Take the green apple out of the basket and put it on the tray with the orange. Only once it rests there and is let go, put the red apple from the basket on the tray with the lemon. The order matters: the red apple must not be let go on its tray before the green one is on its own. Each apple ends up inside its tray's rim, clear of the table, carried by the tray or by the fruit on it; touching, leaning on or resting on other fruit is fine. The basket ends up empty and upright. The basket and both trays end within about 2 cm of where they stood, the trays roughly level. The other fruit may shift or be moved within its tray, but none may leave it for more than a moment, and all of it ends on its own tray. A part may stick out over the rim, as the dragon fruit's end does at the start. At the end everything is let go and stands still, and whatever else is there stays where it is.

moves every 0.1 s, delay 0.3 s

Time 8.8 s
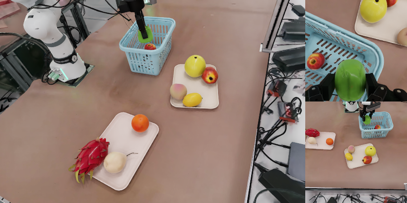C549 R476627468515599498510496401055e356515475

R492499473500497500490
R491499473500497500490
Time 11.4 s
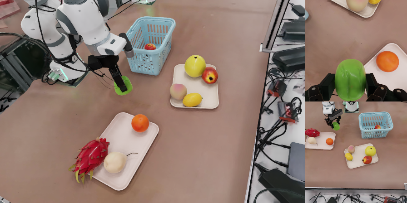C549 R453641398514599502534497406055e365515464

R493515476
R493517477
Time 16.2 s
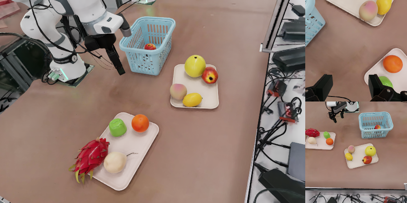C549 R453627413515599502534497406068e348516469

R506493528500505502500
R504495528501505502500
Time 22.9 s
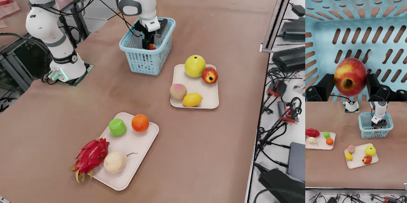C549 R476674508493599515463511408061e400524483

R501464492
R502456483
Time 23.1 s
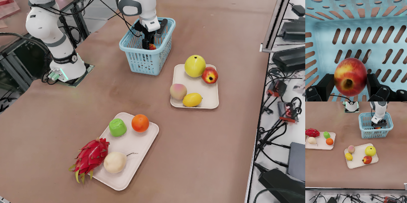C549 R476674508493599515463511408061e399523483

R503455473500499500490
R505456471500496500490
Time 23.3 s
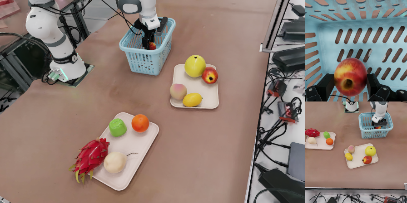C549 R476667508493599515464512408061e395521482

R506457469500493501490
R507458469499491501490
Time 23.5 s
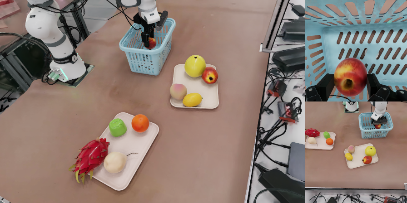C549 R477660504493599515464512408061e390519481

R508461467499489501490
R509462466500488500490
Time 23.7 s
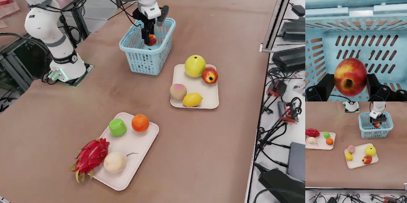C549 R479651498493599515467512406061e385517479

R512464464500487501490
R514465462500486501490
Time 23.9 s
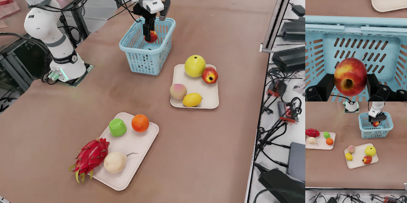C549 R481641490491599514476511403061e382517477

R508481478499492501490
R501495494
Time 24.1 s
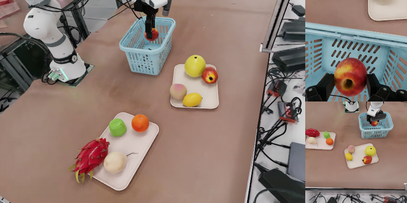C549 R484633483490599513486512402061e381516476

R496503502
hold
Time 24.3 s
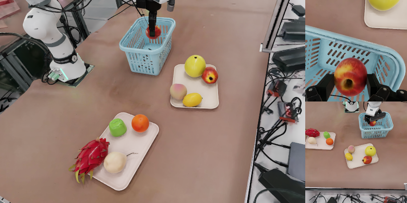C549 R486629478489599512492512401061e382517476

R499496497
R499497498
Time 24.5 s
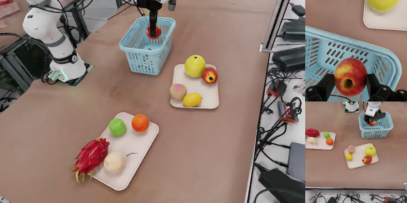C549 R486630478488599512493511401061e382517475

R499498499
hold
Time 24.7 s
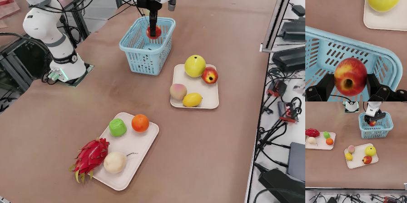C549 R486629478488599512493511401060e382517475

hold
hold
